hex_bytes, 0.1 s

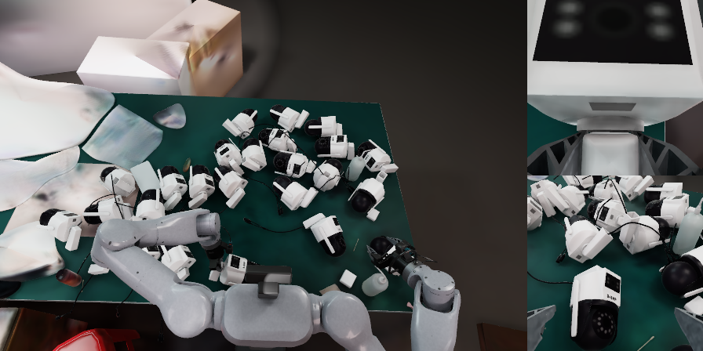R 434 1019 355, -31 56 77, 93 0 37, 82. L -147 1235 323, 16 92 -35, -4 -35 -94, 30. Camera 1341, 2 85 53, 100 -3 0

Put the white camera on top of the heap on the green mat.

8008008008008008000178047F77F4800800800FFF
